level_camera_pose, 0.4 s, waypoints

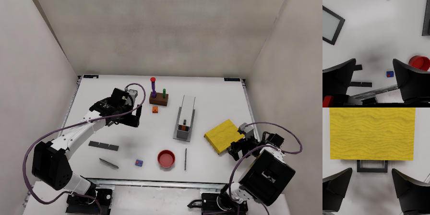R 382 917 370, -39 67 64, 85 0 52, 86. L -168 804 466, 20 84 51, 95 -5 -29, 86. Camera 968, -1 83 56, 100 1 0
R595729342461567564585500552086 L458701367520584551595495471086

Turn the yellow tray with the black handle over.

R594735345461567563585501552086
